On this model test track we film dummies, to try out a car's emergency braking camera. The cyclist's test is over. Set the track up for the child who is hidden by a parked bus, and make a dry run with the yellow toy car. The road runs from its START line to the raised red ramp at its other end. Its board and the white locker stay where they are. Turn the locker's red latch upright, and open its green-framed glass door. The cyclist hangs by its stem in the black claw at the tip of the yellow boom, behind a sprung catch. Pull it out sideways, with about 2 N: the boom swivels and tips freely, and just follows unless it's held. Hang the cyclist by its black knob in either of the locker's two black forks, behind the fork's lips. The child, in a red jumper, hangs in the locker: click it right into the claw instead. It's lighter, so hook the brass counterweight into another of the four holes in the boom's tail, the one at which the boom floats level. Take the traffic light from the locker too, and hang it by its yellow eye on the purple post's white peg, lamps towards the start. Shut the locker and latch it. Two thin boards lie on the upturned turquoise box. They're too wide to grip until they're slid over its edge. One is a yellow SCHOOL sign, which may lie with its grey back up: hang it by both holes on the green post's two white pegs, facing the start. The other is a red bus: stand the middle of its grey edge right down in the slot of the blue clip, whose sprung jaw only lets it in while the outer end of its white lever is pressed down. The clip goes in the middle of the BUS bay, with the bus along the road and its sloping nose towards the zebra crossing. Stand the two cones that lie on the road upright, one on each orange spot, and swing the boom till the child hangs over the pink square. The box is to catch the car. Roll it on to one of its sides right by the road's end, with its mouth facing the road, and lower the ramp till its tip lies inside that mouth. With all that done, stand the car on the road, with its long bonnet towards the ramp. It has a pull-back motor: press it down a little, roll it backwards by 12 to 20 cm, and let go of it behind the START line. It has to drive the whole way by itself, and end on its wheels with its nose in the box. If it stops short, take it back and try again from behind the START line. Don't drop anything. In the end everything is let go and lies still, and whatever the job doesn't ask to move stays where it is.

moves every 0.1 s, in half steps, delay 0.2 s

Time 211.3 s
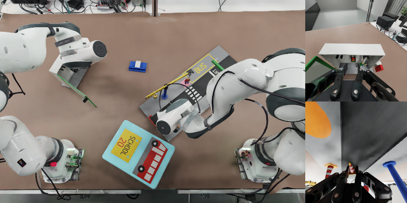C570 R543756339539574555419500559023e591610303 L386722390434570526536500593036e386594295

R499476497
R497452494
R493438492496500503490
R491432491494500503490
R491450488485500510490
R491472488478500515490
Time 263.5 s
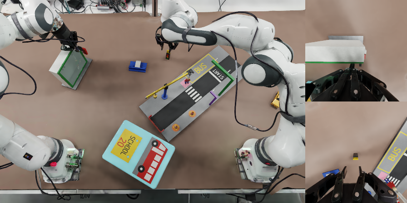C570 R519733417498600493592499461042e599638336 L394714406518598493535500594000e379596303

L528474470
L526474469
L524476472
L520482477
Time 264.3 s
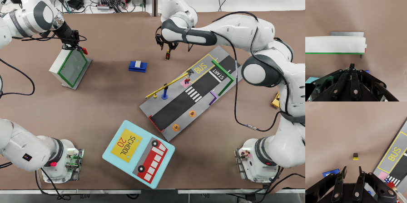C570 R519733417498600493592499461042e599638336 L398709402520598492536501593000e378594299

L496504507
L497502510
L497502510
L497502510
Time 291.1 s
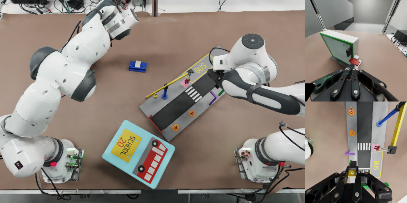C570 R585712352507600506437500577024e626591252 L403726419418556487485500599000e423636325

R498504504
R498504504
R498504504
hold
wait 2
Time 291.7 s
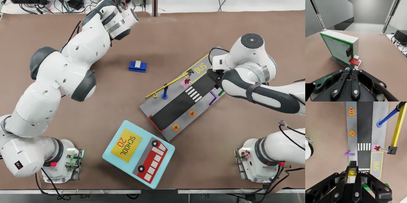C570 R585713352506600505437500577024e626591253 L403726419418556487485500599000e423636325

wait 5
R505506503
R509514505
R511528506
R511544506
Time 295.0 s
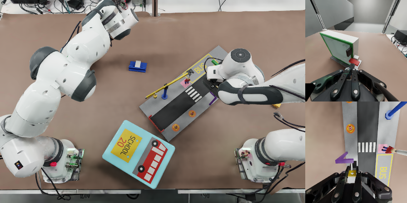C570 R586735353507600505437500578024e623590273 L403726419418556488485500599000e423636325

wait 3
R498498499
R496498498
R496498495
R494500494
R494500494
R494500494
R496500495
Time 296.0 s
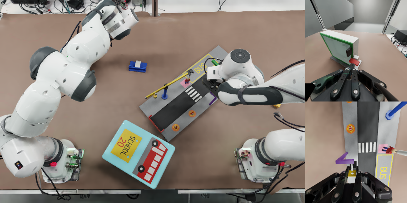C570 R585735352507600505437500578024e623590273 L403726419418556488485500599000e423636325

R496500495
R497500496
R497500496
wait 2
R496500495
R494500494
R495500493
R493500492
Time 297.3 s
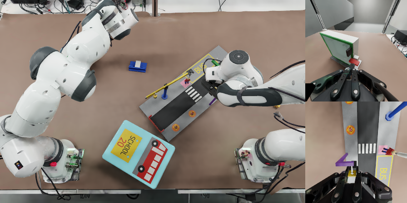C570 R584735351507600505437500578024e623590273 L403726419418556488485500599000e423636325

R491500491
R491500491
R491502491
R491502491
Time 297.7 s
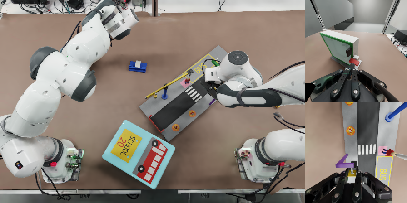C570 R583735351507600505437500578024e623590273 L403726419418556488485500599000e423636325

R491502491
R491504491
R493502492
R495502493
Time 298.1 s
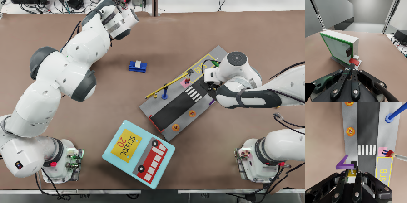C570 R582735350507600505437500578024e622590272 L403726419418556488485500599000e423636325

R496502495
R497502496
R497502496
R497502496
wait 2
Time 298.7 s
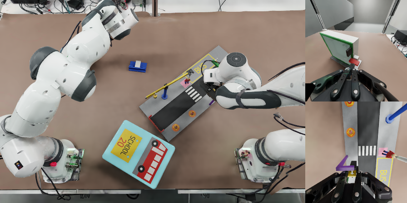C570 R582735349507600505437500577024e622590272 L403726419418556488485500599000e423636325

hold
R500500500500500500514
R498500499500500500510
R498500499500500500510
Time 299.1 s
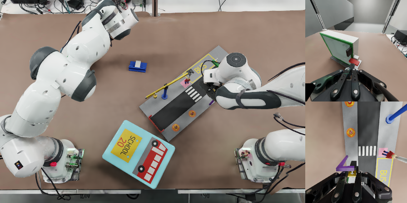C570 R582735349507600505437500577024e622590272 L403726419418556488485500599000e423636325

R500500500500500500505
hold
hold
hold
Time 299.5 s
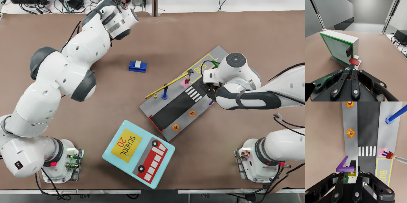C570 R581735349507600505437500577034e622590272 L403726419418556488485500599000e423636325

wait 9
R500486500
R498472499
R496460498
R496446495
R494430494
R492420493
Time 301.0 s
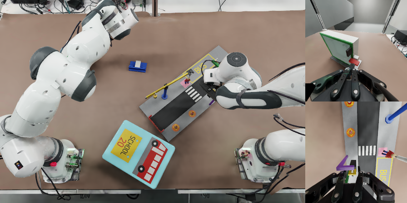C570 R582734349507600505437500578034e623590270 L403726419418556488485500599000e423636325

R490410493
R490404490
R490426490
R491448488
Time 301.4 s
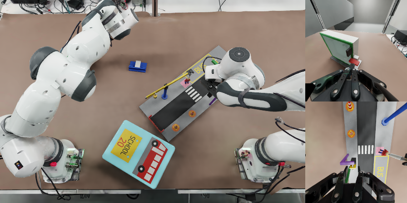C570 R582724350508600506437501578034e624590262 L403726419418556488485500599000e423636325

R491470488
R491484488
R492488489495500504500
R492488489495500504500
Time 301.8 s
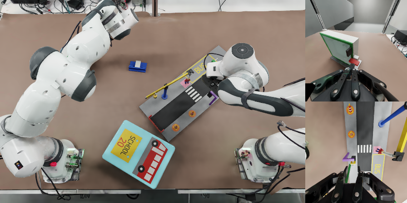C570 R581719350508599507437500578034e626590257 L403726419418556488485500599000e423636325

R493488492
R494488494
R496490498
R498494499
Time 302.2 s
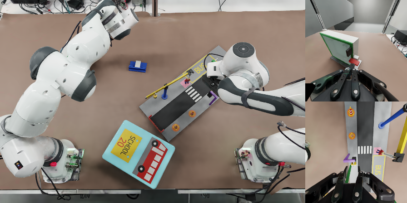C570 R581719348507600505437500578034e626590256 L403726419418556488485500599000e423636325

hold
hold
hold
hold
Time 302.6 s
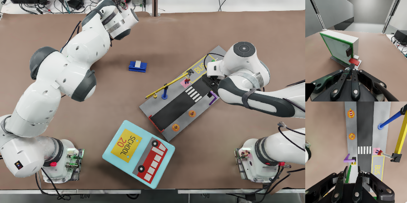C570 R580718348507600506437500578034e626590255 L403726419418556488485500599000e423636325

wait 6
L508500481493506496530
L516498463488514493530
L522498439482522488530
L527494417477528483518
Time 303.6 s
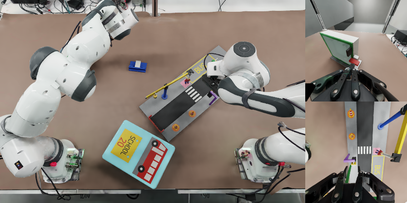C570 R580718348507600506437500578034e626590255 L404727418418556488486501599012e423635324

L527488405477530480505
L523484399475530479500
L520486397475530479500
L516490399476530478500
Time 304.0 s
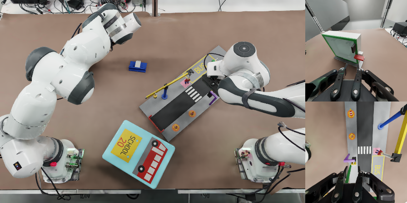C570 R580718348507600506437500578034e626590255 L410727410420559490497512599030e423629319

L515494401476532478500
L515494401476532478500
L516494399477532479500
L516494399477532479500
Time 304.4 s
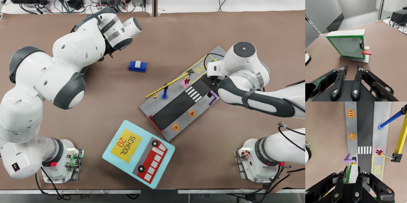C570 R581718348507600505437500578034e626590255 L414726399424565493511523597030e420618312

L516494399477532479500
L518496400477532479500
L517496402477532479500
L517496402477532479500
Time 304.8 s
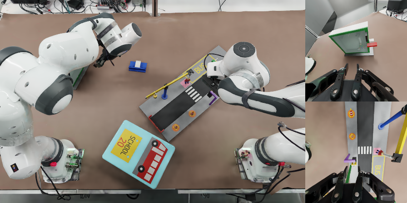C570 R581718348507600505437500578034e626590255 L418725388428569495524532591030e415610306

L517496402477532479500
L518496400476532478500
L519496399477530476500
L520498397477530476500
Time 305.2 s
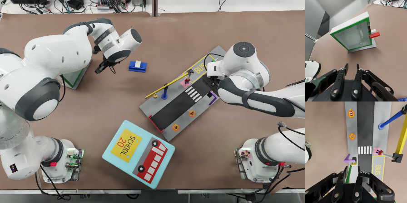C570 R581718348507600505437500578034e626590255 L422725377432573496539540583030e410604300

L521500395475528475500
L522500393475528475500
L524502393473526474500
L525502391474526472500
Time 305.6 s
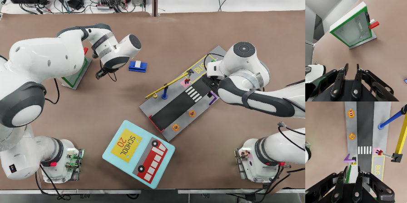C570 R580718348507600505437500578034e626590255 L425724367437577497552545572030e404600296

L525502391474526472500
L526500389474526472500
L524500390473526474500
L524500390475526475500
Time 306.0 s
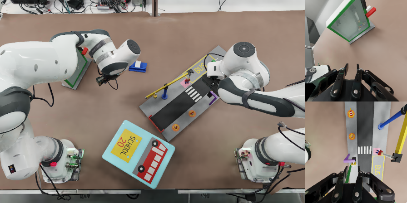C570 R580718348507600505437500578034e626590255 L429724356442582495564548560030e399596292

L524500393475526475500
L524502393475526475500
L524500393473526474500
L523500392473526474500
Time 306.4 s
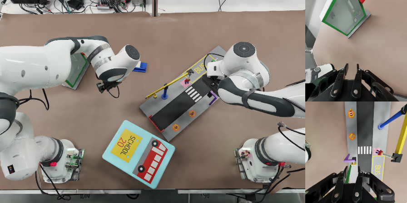C570 R580718348507600505437500578034e626590255 L434723345448585493574550545030e395594288

L522500393474526472500
L522500393476526473500
L522498393476524473500
L520498392475524475500
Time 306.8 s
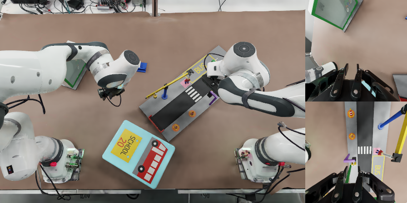C570 R581718348507600505437500578034e626590255 L438723334453588489583548529030e391592285

L519498394475524475500
L521498395475526475500
L520500397475526475500
L521498395475526475500
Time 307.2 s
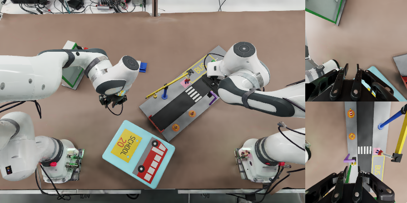C570 R581718348507600505437500578034e626590255 L442723322458589484589544514030e388591283

L520498397475524475500
L518498396475524475500
L517498398475524475500
L516498399475524475500
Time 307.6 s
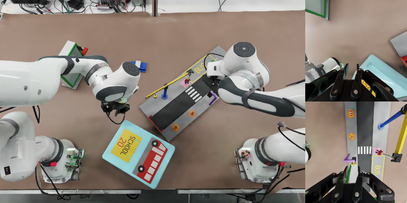C570 R580718348507600505437500578034e626590255 L447722311462590478593538497030e386591281

L515498401477524476500
L517498402477524476500
L516496399475524475500
L516496399475524475500
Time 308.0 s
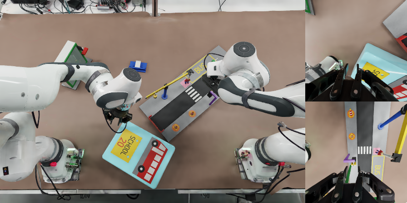C570 R580718348506600505437500578034e626590255 L451722299466590473594530481030e385590280

L517496398475524475500
L515496401475524475500
L509498421481516481500
L504498429483514482500
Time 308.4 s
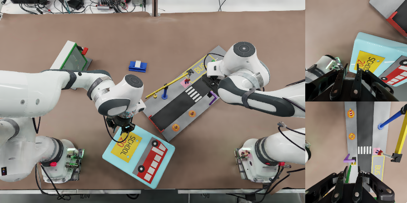C570 R580718348506600505437500578034e626590255 L455721287469589466592519466030e385590279

L502500437484512482500
L503500440484512482500
L500502445486510483500
L497502455491506488500
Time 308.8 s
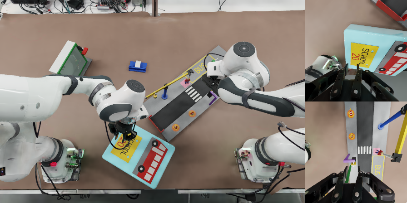C570 R580718348506600505437500578034e626590255 L458721280471588462590511457030e386590278

L497504460491504488500
L496504461492504489500
L497504460491504488500
L497506460491504488500
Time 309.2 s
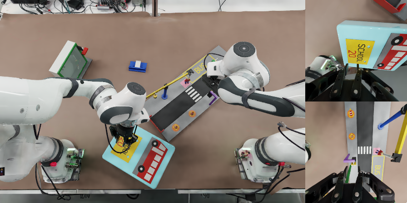C570 R580718348506600505437500578034e626590255 L459720276472587460588507453030e386590277

L497506460491504488500
L496506466492504489500
L493508471495502493500
L493508476495500493500
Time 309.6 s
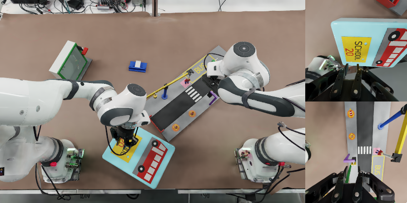C570 R580718348506600505437500578034e626590255 L460720273472587458587504450030e386590277

L492508477497498494500
L493508480497498494500
L493508480497498494500
L492506482497498494500
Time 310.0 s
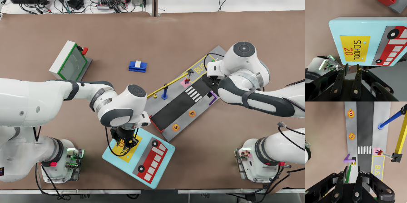C570 R580718348506600505437500578034e626590255 L460720273473587458587503450030e386590277

L492502486
L492496493
L496492498
L498490499
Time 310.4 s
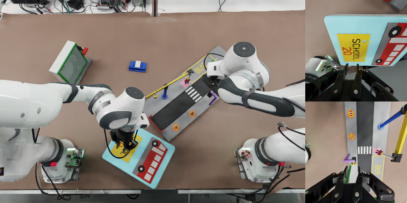C570 R580718348506600505437500578034e626590255 L459722270474586457587501450030e385590277

L500492500
hold
hold
L501504503
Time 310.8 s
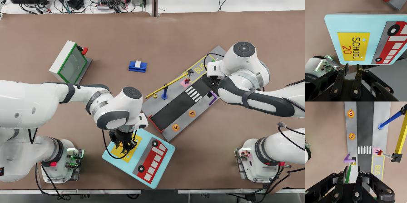C570 R580718348506600505437500578034e626590255 L459721270476587456587499450030e383590277

L501504503
L501504503
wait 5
L492508477
L481514455
L471524432
L467526423
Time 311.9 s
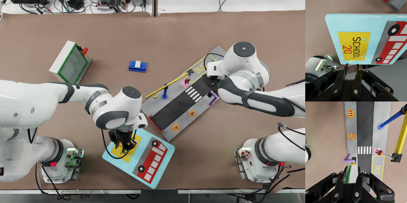C570 R580718348507600505437500578034e626590255 L458721268476586456587499450030e383590277

L468520433
L477524454
L487524474
L493524487
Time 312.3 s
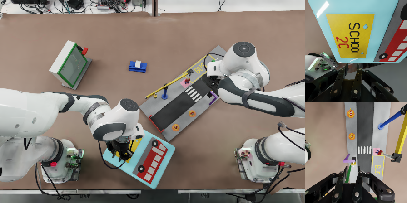C570 R580718348507600505437500578034e626590255 L454727258474586456586500449030e383590275

L497526494
L500526496
L502524496
L502524496
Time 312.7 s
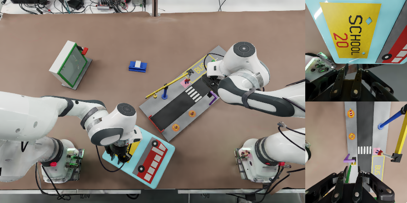C570 R580718348507600505437500578034e626590255 L452730257476586456587500451030e384590275

L504526497
L504526497
L504528497
L505522496
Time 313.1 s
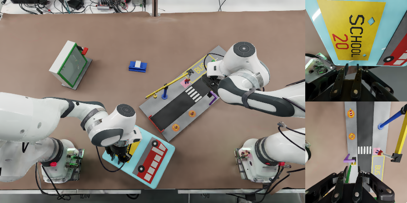C570 R580718348507600505437500578034e626590255 L452732257476587456588500452030e386590275

L505516496
L505510496
L505506496
L505506496
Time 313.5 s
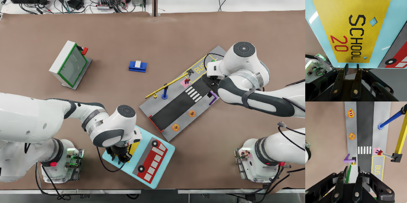C570 R580718348507600505437500578034e626590255 L452734257476587456588500452030e387590275

L505506496
L505506496
L505506496
L505506496
L505506496
L505506496
L505506496
L505506496
L505502498
L505500498
L511498508
L516498516
L523498529
L528498540
L531500548
L530502553
L529504555501506503500
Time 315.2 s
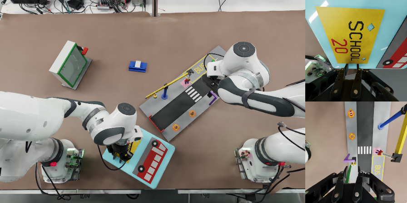C570 R580718348507600505437500578034e626590255 L455733260478587456588498453030e388591275

L528506558502508505500
L526506557502508505500
L524506556502508505500
L516506545502508505500
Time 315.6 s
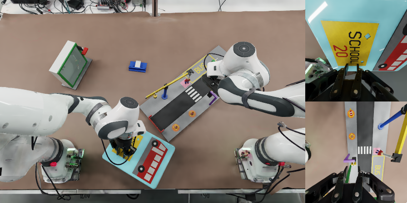C570 R580718348507600505437500578034e626590255 L459733265479587455589497454030e391591276

L515506544502508505500
L513506543502508505500
L512508541502508505500
L510508540502508505500
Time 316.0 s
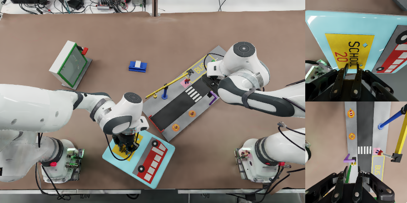C570 R580718348507600505437500578034e626590255 L462733269479587455589497454030e394592277

L508508539502508505500
L508508536503508506500
L507508538504508505500
L507508538504508505500
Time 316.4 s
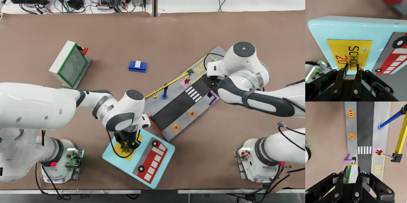C570 R580718348507600505437500578034e626590255 L463733272479586455589498454030e395593277

L506508535503508504500
L503506531502508505500
L501508528502508505500
L500508525502508505500
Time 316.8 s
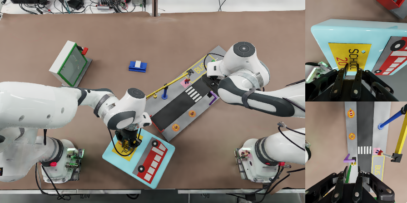C570 R580718348507600505437500578034e626590255 L464733274479587455589498454030e396593278

L499508522502508505500
L499506522503508504500
L500506521503506504500
L500506513503504504500
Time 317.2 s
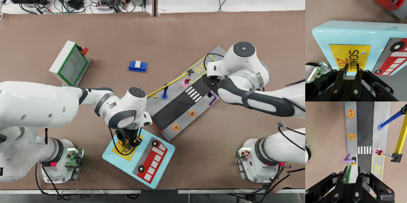C570 R580718348507600505437500578034e626590255 L464733275477587455588498453030e397593278

L501506507
L499506502
L499506502
L499506502
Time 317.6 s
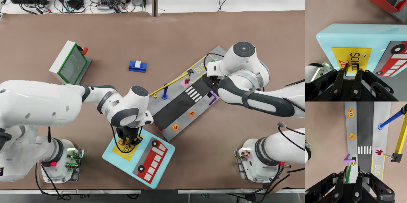C570 R580718348507600505437500578034e626590255 L464733277475586456587500451030e399594278

L499506502
L499506502
L499506502
L499506502
L499506502
L499506502
L499506502
L496496495
L492486489
L495458493
L495430497
L502424513
